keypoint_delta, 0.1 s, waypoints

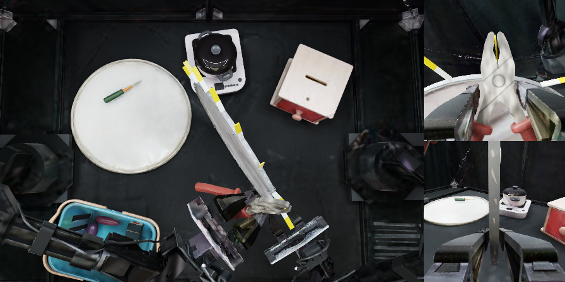R 147 708 -82, -53 15 83, 84 -2 54, 10. L 86 542 -68, 84 -2 54, 48 51 -72, 36. Camera 857, 1 100 9, 100 -1 0

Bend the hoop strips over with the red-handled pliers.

R501498499507500504490501494 L500501497480488528520515469
